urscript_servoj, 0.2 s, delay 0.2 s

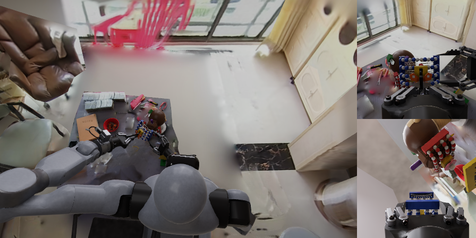R joints -62 71 -23 123 136 16 5, 379 182 244, 67 74 0, -44 40 -80, 71. L joints 45 44 20 -134 -90 -13 19, 362 263 270, 60 -53 -60, -66 -75 -1, 7. Camera -130 -1 1291, 52 3 -86, 8 -100 1
servoj([-1.0790, 1.2447, -0.3958, 2.1386, 2.3664, 0.2732, 0.0800]) # right
rq_move(54) # right
servoj([0.7806, 0.7603, 0.3499, -2.3355, -1.5730, -0.2225, 0.3349]) # left
rq_move(234) # left

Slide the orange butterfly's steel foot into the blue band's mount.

servoj([-1.0790, 1.2447, -0.3958, 2.1386, 2.3664, 0.2741, 0.0800]) # right
rq_move(100) # right
servoj([0.7708, 0.7701, 0.3210, -2.3380, -1.6021, -0.1976, 0.3444]) # left
rq_move(255) # left
